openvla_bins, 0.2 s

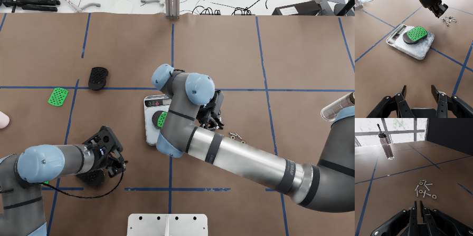R 159 28 781, 65 48 58, -36 88 -32, 13. L -200 126 728, 29 10 95, 59 77 -26, 71. Camera 786, 1 -33 -94

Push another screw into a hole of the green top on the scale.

143 137 133 128 127 127 37 128 128 128 128 128 128 206
